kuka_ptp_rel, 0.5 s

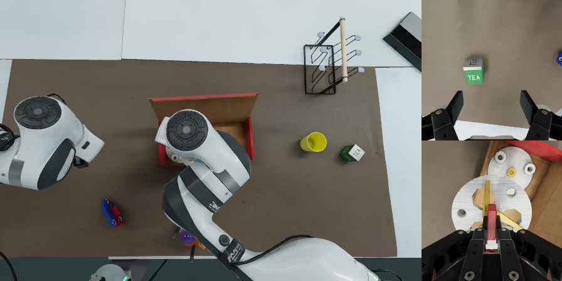R joints 31 25 11 -79 -6 105 -70, 530 38 204, 1 0 -100, 91 41 1, 13. L joints -32 2 21 -115 17 109 62, 533 416 174, -9 30 -95, -97 -25 1, 81. Camera 458 11 882, 15 -2 -99, 1 -100 2

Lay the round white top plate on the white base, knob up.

R: PTP_REL {A1 1.77, A2 6.38, A3 -0.09, A4 6.79, A5 -0.94, A6 -0.49, A7 1.18}
R: GRIP(0.3)
L: PTP_REL {A1 1.42, A2 2.11, A3 1.33, A4 2.05, A5 2.26, A6 -0.35, A7 0.57}
L: GRIP(80.1)
